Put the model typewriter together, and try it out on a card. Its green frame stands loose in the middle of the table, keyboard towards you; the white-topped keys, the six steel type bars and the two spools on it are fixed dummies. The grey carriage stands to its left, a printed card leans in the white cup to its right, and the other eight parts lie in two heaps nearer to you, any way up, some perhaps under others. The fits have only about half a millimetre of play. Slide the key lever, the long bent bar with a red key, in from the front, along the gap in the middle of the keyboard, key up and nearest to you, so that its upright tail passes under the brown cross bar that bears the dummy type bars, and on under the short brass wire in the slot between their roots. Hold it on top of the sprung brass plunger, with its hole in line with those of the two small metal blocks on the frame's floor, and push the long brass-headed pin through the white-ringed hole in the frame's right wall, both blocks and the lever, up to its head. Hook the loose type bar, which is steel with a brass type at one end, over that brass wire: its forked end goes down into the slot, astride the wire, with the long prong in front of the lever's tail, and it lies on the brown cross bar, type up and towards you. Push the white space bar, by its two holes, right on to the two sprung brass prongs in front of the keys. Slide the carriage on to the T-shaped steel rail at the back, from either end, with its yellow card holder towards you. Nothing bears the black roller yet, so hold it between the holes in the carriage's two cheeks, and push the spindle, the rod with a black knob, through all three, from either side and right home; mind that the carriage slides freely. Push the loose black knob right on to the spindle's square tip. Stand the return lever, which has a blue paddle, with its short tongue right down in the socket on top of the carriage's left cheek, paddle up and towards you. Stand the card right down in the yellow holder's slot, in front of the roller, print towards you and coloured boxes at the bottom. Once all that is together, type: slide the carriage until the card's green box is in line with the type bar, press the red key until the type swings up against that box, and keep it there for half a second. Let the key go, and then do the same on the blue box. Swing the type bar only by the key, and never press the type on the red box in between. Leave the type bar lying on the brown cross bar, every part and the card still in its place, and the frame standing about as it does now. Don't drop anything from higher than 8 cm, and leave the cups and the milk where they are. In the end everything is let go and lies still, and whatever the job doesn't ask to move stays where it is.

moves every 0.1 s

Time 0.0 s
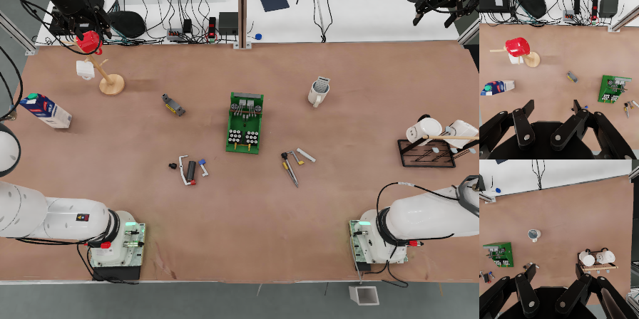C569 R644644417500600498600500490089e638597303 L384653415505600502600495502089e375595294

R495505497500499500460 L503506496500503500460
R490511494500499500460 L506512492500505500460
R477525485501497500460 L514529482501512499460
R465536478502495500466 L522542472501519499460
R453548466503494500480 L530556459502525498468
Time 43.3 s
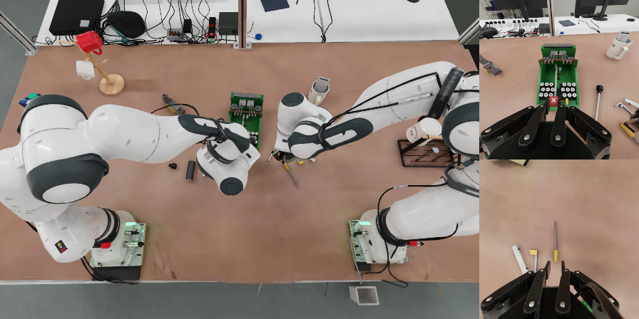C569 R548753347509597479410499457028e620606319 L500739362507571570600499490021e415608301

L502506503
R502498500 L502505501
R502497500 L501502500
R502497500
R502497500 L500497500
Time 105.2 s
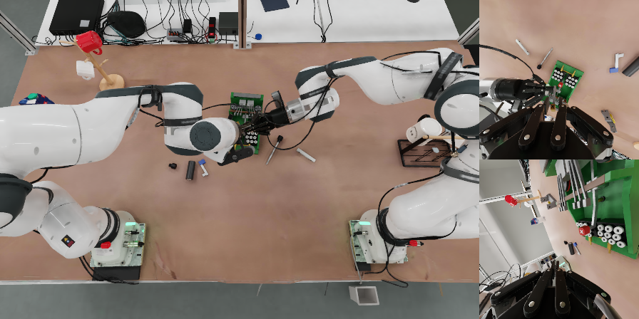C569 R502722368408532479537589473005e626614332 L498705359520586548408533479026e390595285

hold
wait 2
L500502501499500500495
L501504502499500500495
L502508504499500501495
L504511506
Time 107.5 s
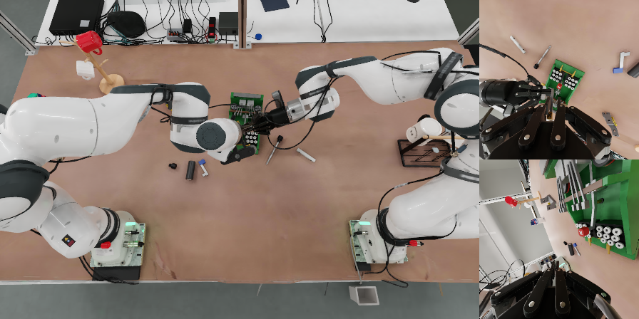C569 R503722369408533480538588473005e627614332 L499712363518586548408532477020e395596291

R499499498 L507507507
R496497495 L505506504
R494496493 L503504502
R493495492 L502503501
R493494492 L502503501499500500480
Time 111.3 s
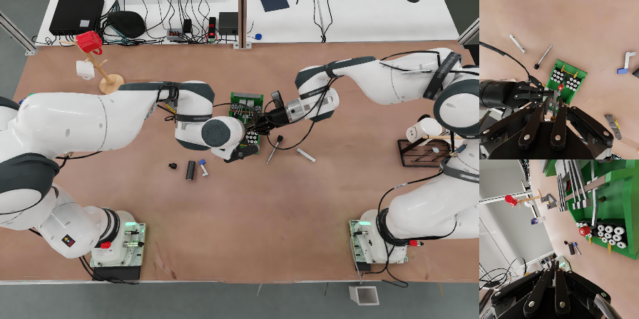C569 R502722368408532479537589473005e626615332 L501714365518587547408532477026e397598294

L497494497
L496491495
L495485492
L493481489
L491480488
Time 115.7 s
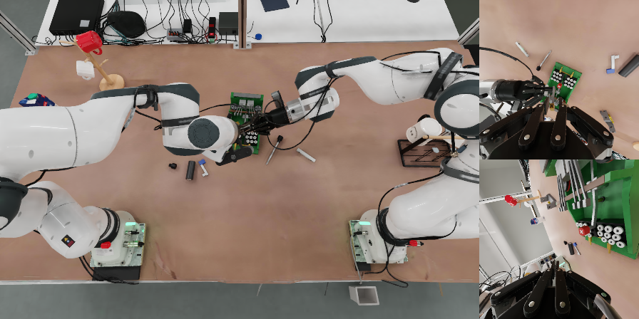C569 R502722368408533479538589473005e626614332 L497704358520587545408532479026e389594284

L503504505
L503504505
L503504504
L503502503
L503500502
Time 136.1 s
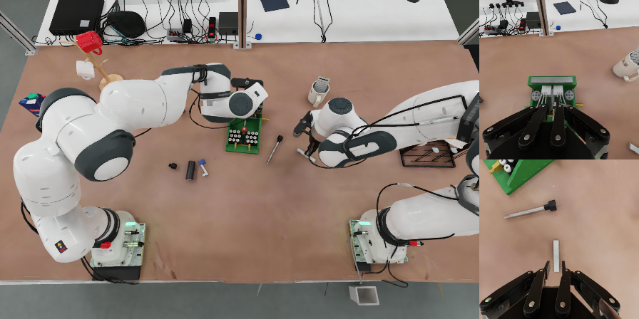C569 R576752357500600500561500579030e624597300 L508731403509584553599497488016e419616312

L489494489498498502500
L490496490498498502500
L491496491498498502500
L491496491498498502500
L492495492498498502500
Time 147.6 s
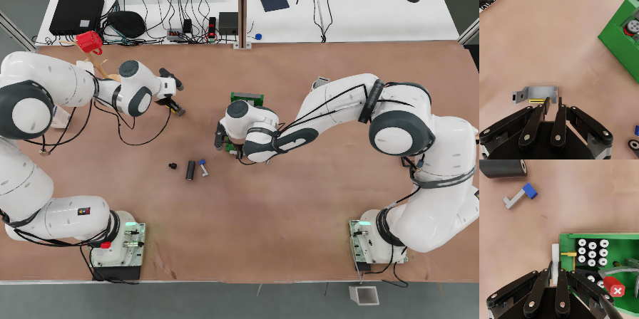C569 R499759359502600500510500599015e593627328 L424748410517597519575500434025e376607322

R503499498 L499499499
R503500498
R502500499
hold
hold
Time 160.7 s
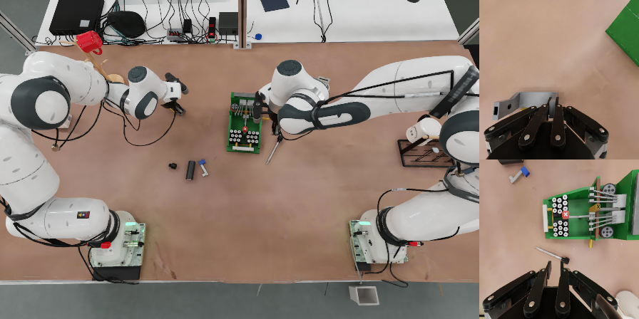C569 R534733372500600495510505599024e617604314 L427758413518597519574499433012e378614330

R598465506505499500500 L517459501499494500490
R594467506505499499500 L527452500498490501490
R579474503505499498500 L546450501498484501490
R566479501504499498500 L564451502498480501490
R546487497504499498500 L576454504498477501490
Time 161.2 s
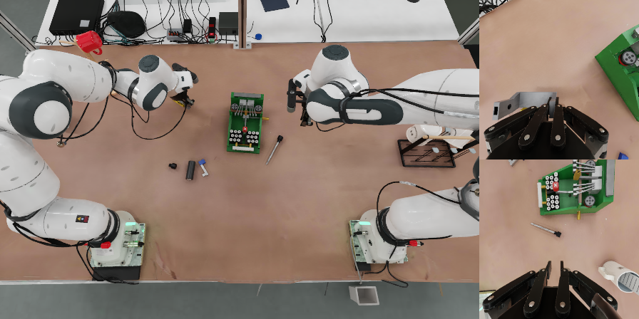C569 R564721377498600497510503600024e624595294 L443745416515597521584498446012e385610325

R530493495503499498500 L580458506498475501490
R520498494502499498500 L578460510499475502490
R516500494 L576462513499474502490
R514500495 L572470516499476501490
R514500496 L570479517499478501490
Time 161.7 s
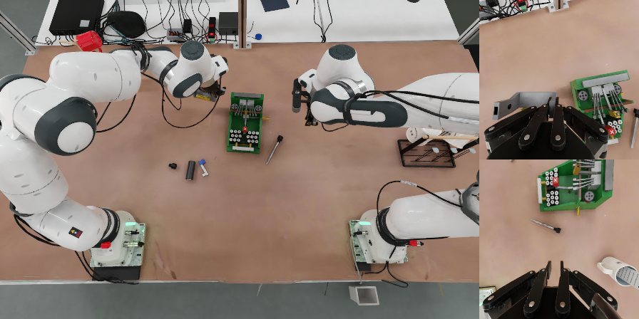C569 R567720377499600498509502600024e625595290 L474730416508597524597498476012e400612321

R513499497 L557493516499483501490
R510498498 L545504515499487501490
R505498499 L528510512499493501490
L514511510499496501490
R498500501 L504507508
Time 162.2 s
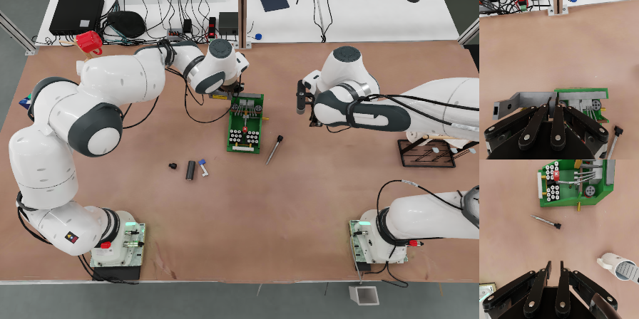C569 R571719376501600499509501600024e625594287 L489731419505597525599498489012e410619324

R497501501 L499501506
R496502502 L497501503
R497502502 L497501501
R498502502 L497500501
R498502501 L497500501
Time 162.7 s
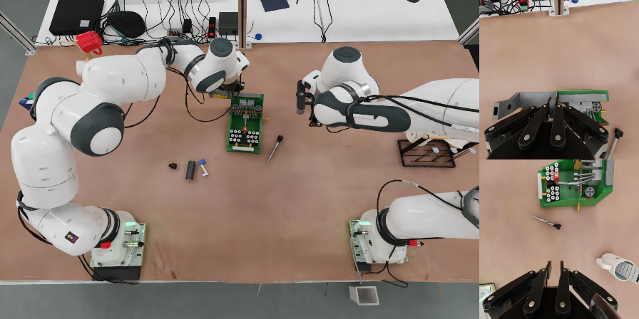C569 R570719376500600500509500600024e625594286 L489731420504597525599498490012e410620325

R498502501
R498502501
R498502501
R498502501
R498502501
R498502501
R498502501
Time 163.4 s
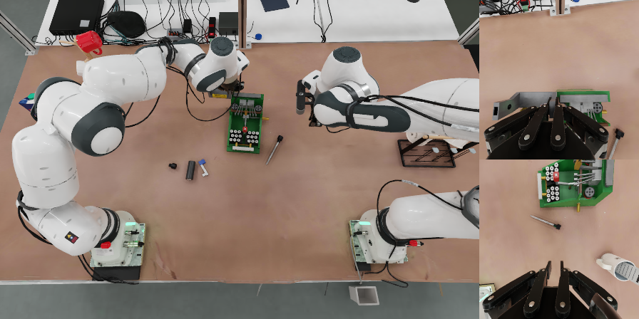C569 R570719376500600500509500600024e625594287 L488731421503597524600499490012e410620325

R499501501
hold
hold
hold
R499499501
R499499501
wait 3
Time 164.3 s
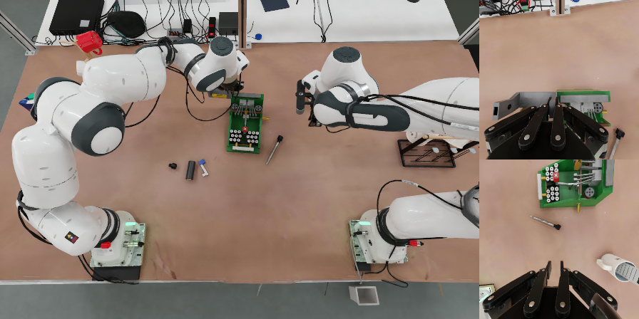C569 R570720376500600500509500600024e625594287 L488731421503597524599499490012e410620325

hold
L501501498
L502501498
L502501498
L503500498
L504500498
L506500497501499500490
L508499497
L509499497
L509499497
L508499498
L507499499
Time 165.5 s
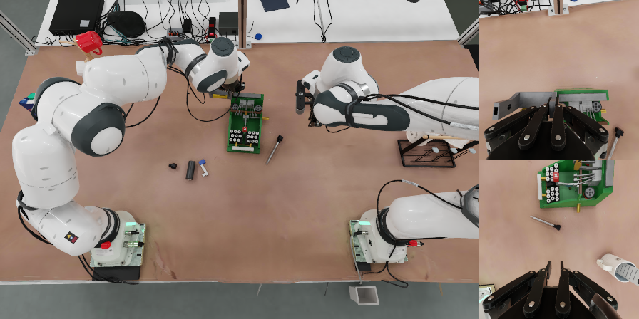C569 R570720376500600499509501600024e625594287 L489731420504597524599499489012e410620325

L506499500
L506499501502497500490
L505499501
L502499502
L501499502
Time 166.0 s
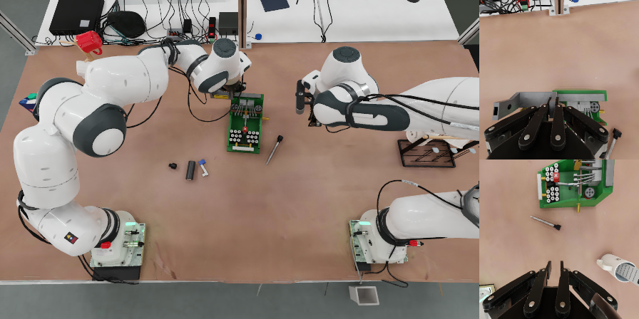C569 R570720376500600499509501600024e625594287 L490731419503597525600499491012e411621325

L501499502
L501499502
L501499502
L501499502
L501499502
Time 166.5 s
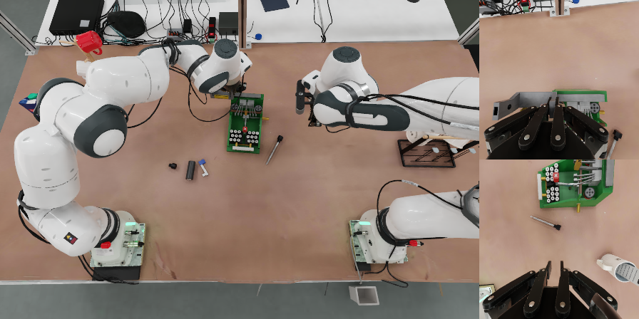C569 R570720376500600499509501600024e625594287 L491731420503597526600500492012e412621324

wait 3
L498499500
L497499500
L497499500
L497499500
L498499500
L498499500
L498499500
L498499500
L498499500
L498499500
L498499500
L498499500
L498499500
hold
L500499500
L501499500
L502499500
L504499500
L506499499
L508499499
L510499499
L512499499
L513499499
L514499499
L514499499
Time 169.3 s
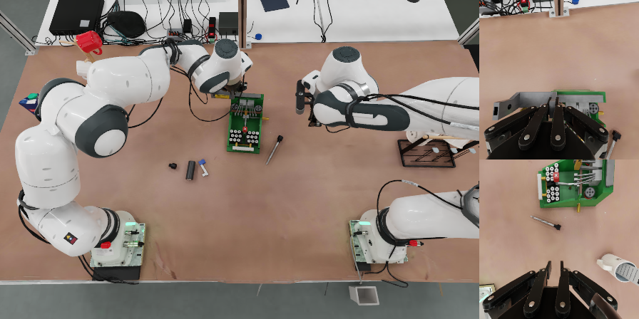C569 R570720376500600499509501600024e625594287 L491731420503597526600499492012e412621325

L514499499
L514499499
L514499499
L513499499
L500500500
L500500500
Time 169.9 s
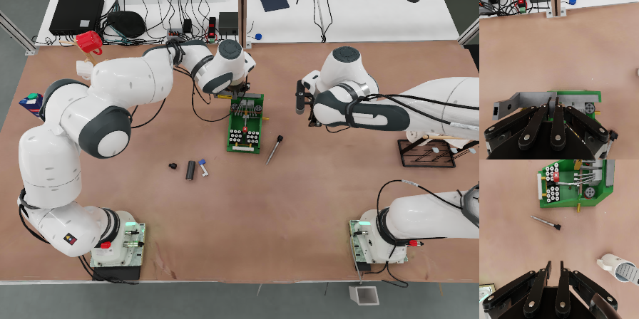C569 R570720376500600499509501600024e625594287 L494731420503596526600499492012e413622325

L496500500
L496500500
L496500500
L496500500500500500514
L496500500500500500505
L496500500500500500505
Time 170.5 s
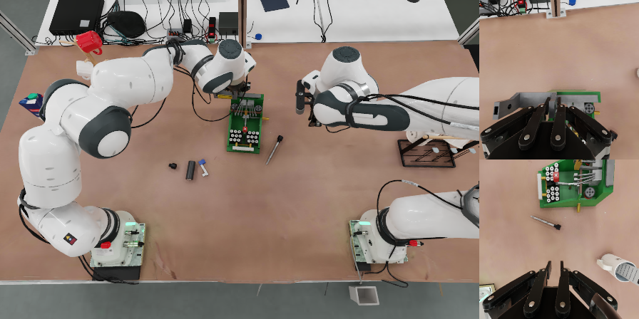C569 R570720376500600499509501600024e625594287 L495730420503596526600499492019e413622325

L496501500
L494503498
L494504498
L495504497
L496503497
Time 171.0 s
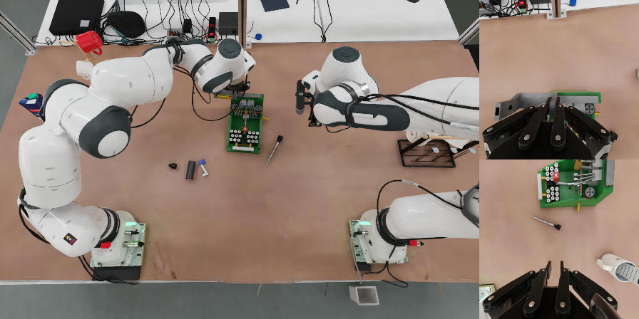C569 R570720376500600499509501600024e625594287 L494730420503596527600499492016e413622325

L497502497
L498500498
hold
hold
L499499499
L502499499
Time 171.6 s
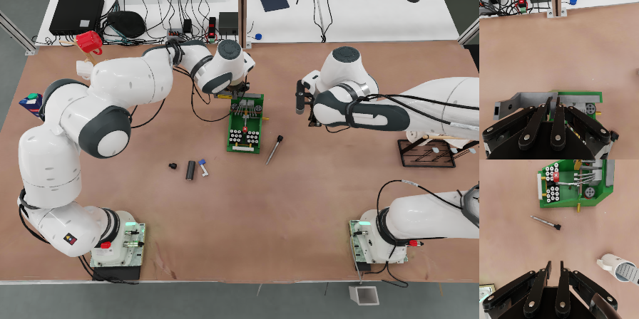C569 R570720376500600499509501600024e625594287 L494731420503596526600499492016e413622325

L504499499
L507499498
L510499498
L510499498
L512499499
L514499500
L513499500
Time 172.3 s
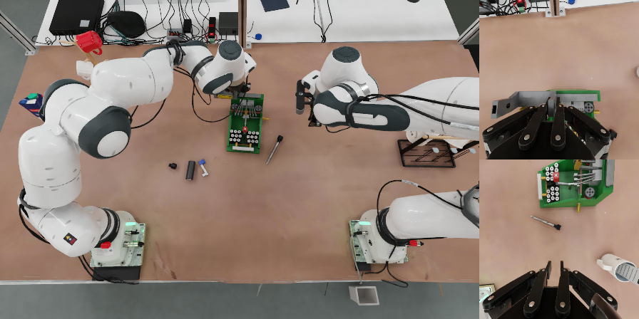C569 R570720376500600499509501600024e625594287 L495731419504596526600499491016e413622325

L515499501
L517499501
L516499502
L517500502
L518501503
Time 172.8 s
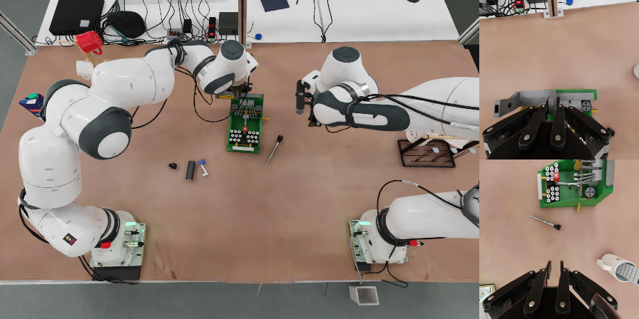C569 R570720376500600499509501600024e625594287 L497730418504596526600499490016e414622324

L517503503
L517504503
L515505504
L514505504
L513505504
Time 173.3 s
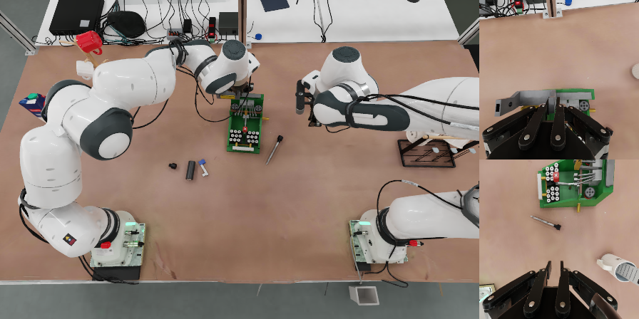C569 R570720376500600499509501600024e625594287 L498729418504596526600499490016e415623324

L512505504
L512504505
L511501506
L507497506
L503495505
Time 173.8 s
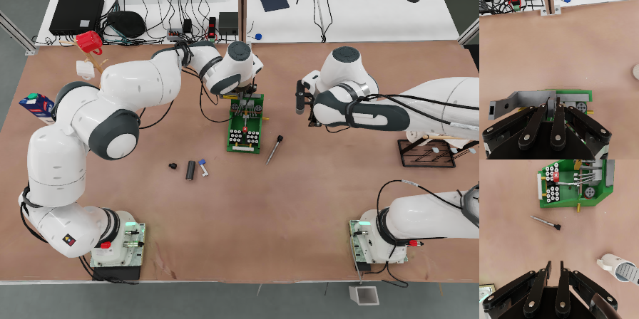C569 R570720376500600499509501600024e625594287 L501732419503597526600499491016e417626326

L500494503
L498495501
L497497499
L497499499
L496499498
L496499498
L496499498
L496499498
L496499498
L497499498
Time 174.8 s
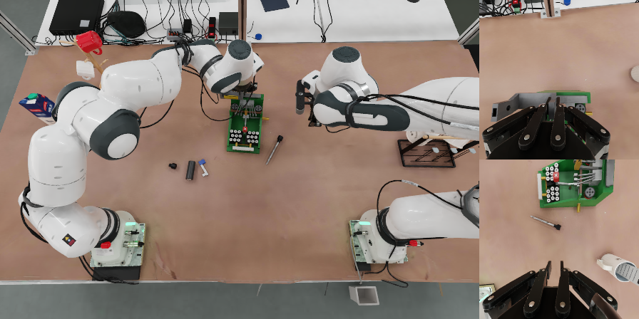C569 R570720376500600499509501600024e625594287 L502731420503596526600499492016e417626326

L497499498
L498498498
L499498499
hold
hold
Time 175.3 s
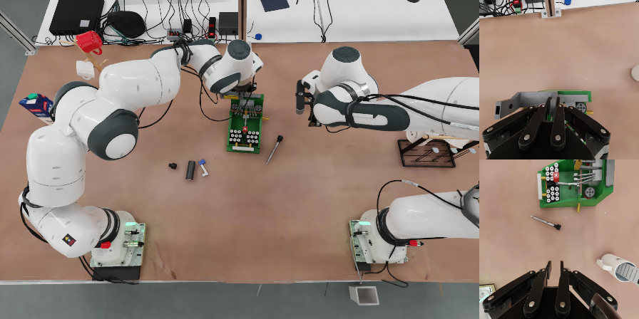C569 R570720376500600499509501600024e625594287 L501730419503596526600499492016e416625325

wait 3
L503501501
L506501501
L512501500
L519501499
L527501499
L533501499
L537503500
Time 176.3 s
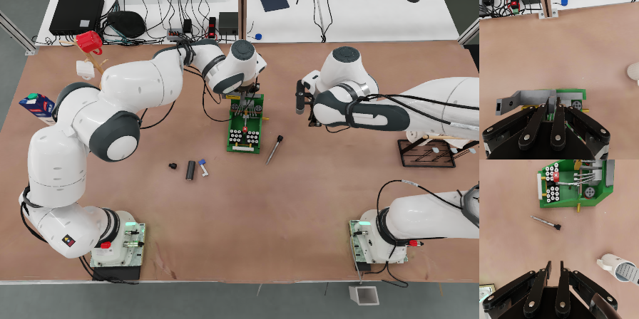C569 R570720376500600499509501600024e625594287 L505729417503596526600499491016e418626325

L540505502
L541507503
L541508504
L540508504
L540507504
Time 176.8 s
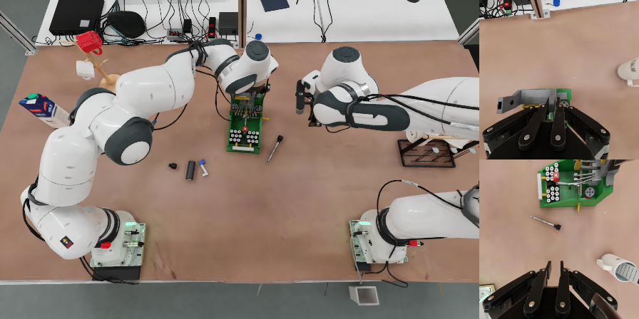C569 R570720376500600499509501600024e625594287 L515728416503596526600500490016e424633325

L537507503
L535507503
L530507503
L526507503
L521507503
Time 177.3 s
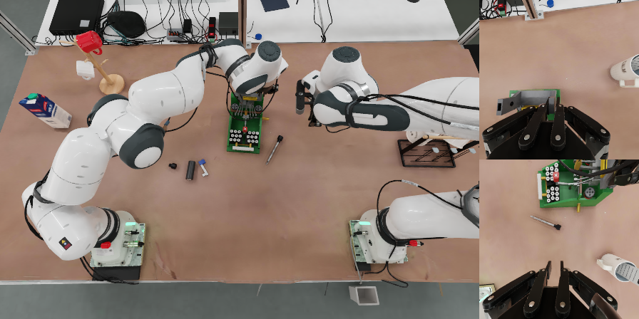C569 R570720376500600499509501600024e625594287 L523729416502596527600500490016e428640326

L517507502
L514506502
L512506501
L511506501
L510506500
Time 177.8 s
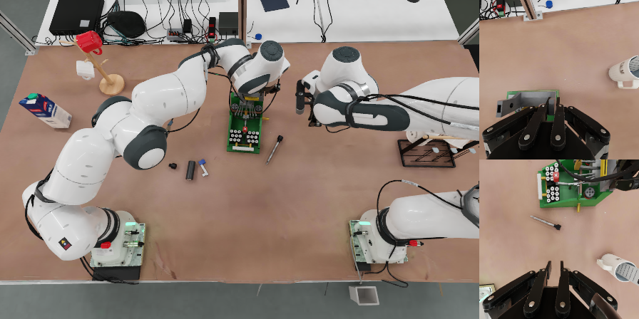C569 R570720376500600499509501600024e625594287 L525729417502596527600500491016e430642326

L510506500
L510505500
L509501501
L507497502
L504495502
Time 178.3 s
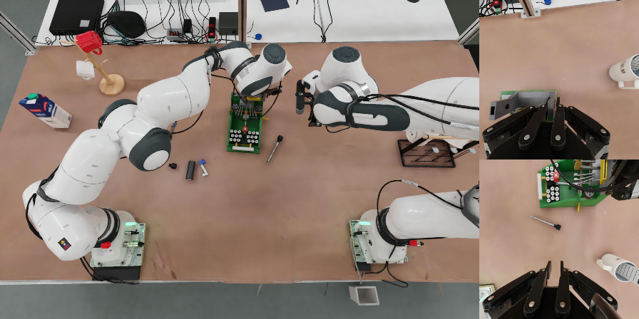C569 R570720376500600499509501600024e625594287 L527731417502596527600500491016e431647327

L502494501
L500496499
L499498498
L499500498
L498500498
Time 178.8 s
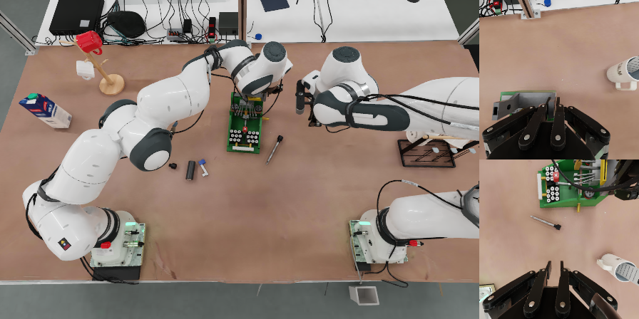C569 R570720376500600499509501600024e625594287 L528730417503596527600499492016e432647327

L498500498
L498500499
L498500499
L498500499
L498500499
L498500499
L498500499
L498500499
L498499500
L498498500
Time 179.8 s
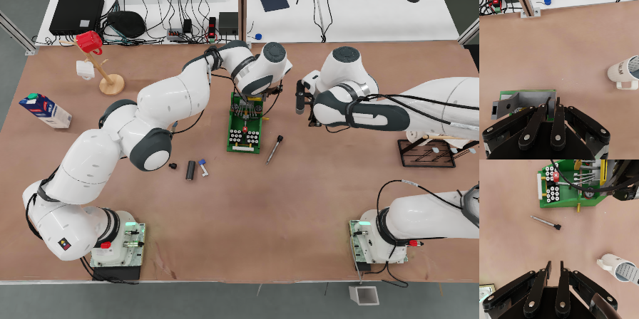C569 R570720376500600499509501600024e625594287 L527731417503596526600499492016e431647327

L499498500
L499498500
hold
hold
hold
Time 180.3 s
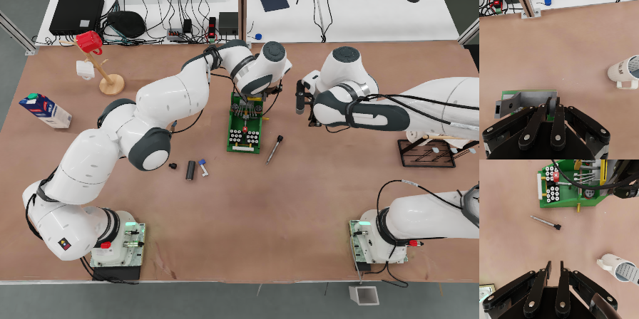C569 R570720376500600499509501600024e625594287 L527730417503597526600499492016e431646326

hold
hold
hold
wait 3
L501500501500500500508
L501500500500500500508
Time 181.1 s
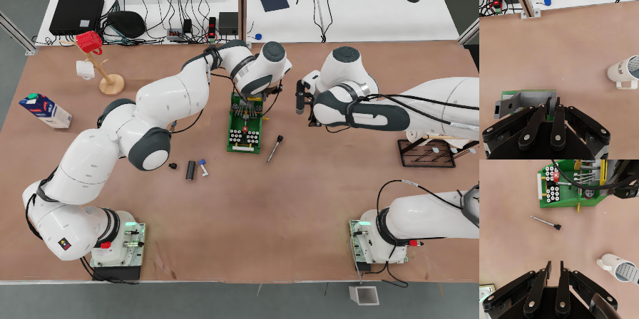C569 R570720376500600499509501600024e625594287 L527730417503596526600499491020e431646326

L501500500500500500507
L501500500
L501500500
L501500500
L500500501
L500500501
L501500500
L501500500
L500499500
L500497500
L500490499
L500482498
L498472495499502501500
L495464491499503502500
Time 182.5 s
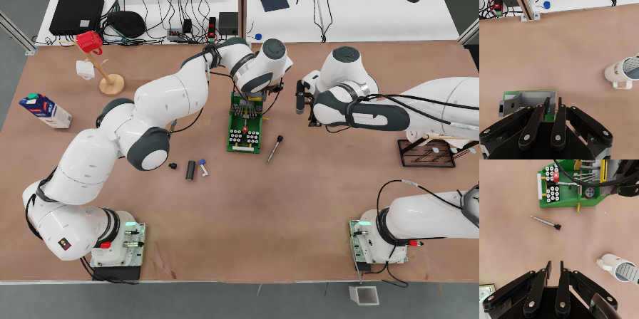C569 R570720376500600499509501600024e625594287 L528726417504596526600499490024e430644326

L484466482496513504523
L474471474494523507523
L456484460490539510521
L440495450488550512507
R496505501499495501515 L429506441486559512500
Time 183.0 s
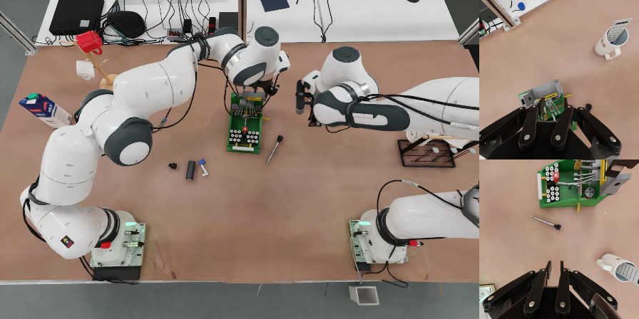C569 R570720376500600499509501600024e625594287 L522718410505598518590504457047e424633325

R493510502497490503515 L423513437485564510500
R483524504493475507515 L422519435486566507500
R474538507489464510500 L423524434486567504500
R461555511484452516500 L424527435486567500500
R450567515481445521500 L427526437486565498500
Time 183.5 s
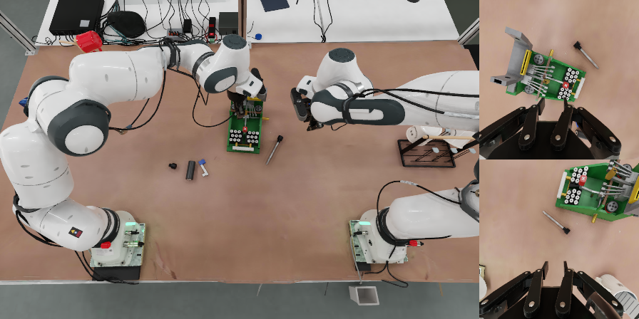C569 R566726375497600491471507595039e625596296 L495726387502600492517492402046e405616324

R456556516484460519500 L445518453491547498500
R455559518485460521500 L447517455491546495500
R467541516490473516500 L464510467494531496500
R464543516490466520500 L457513461492540493500
R466540515491466520500 L450516457490546490500
